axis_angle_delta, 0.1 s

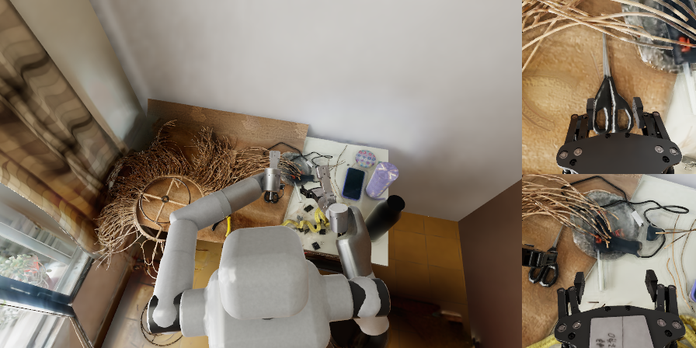R 458 -218 150, 79 13 -60, 16 -99 -1, 70. L 518 -67 56, 40 -7 -91, -16 -99 0, 45. Camera -94 18 1224, 50 -3 -86, -7 -100 0

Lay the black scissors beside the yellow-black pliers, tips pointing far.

left position: 0.0 0.1 0.0; rotation: 0.44 0.79 0.42 0.1; gripper: 4.6
